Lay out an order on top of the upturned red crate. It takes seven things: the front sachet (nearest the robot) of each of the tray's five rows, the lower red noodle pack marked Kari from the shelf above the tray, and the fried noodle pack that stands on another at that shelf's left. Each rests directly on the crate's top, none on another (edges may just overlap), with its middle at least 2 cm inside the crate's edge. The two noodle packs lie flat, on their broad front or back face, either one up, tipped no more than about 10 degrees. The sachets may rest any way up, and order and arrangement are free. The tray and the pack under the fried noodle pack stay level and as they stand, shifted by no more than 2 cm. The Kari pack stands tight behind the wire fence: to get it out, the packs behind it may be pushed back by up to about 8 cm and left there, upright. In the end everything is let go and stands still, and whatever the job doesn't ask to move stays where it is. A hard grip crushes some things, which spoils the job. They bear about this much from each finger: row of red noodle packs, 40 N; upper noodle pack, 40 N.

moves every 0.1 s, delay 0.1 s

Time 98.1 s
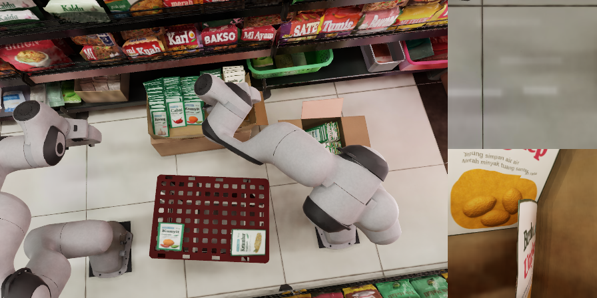C574 R517754365544589514589455512012e570665274 L371746325500600496599500513078e384657213

R496494499501505498493
R496495500501504499495
R496498500501502499496
R498500500500501499495
hold
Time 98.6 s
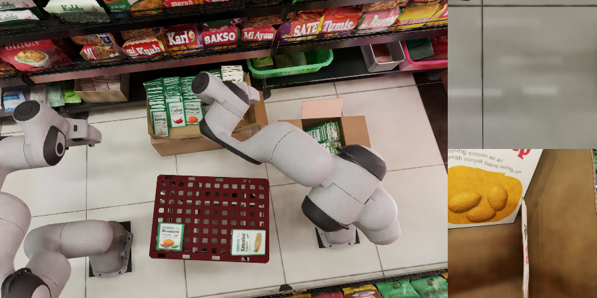C574 R516752365545588513588454508002e569666275 L371746325500600496599500513078e384657213

hold
hold
R497489499
R492477498
R489462495
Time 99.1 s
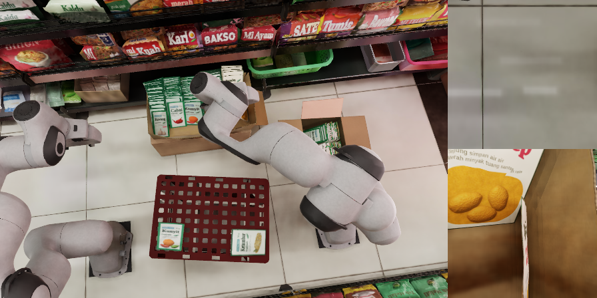C574 R516752365546588512588453507002e569667275 L371746325500600496599500513078e384657213

R488451493
R493441489
R498435484
R503431480
R506429479
